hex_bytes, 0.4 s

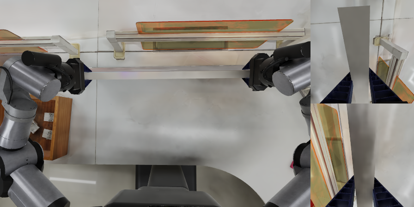R 314 733 158, -1 98 21, 1 21 -98, 32. L -285 726 153, 10 97 23, 1 -23 97, 31. Camera 1011, -4 100 6, 100 4 0

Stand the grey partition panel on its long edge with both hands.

8036897FC7598157F4FFF7FD96E8008B98427D9FFF
